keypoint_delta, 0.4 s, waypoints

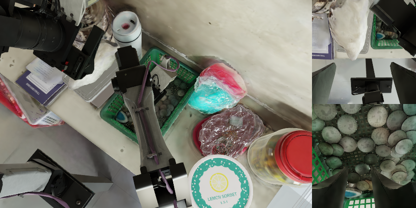R -50 772 236, 18 97 18, 70 0 -71, 37. L -173 475 253, 29 87 39, 82 -1 -58, 87. Camera 795, -1 95 30, 100 1 0

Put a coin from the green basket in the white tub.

R501502495504499498498499504
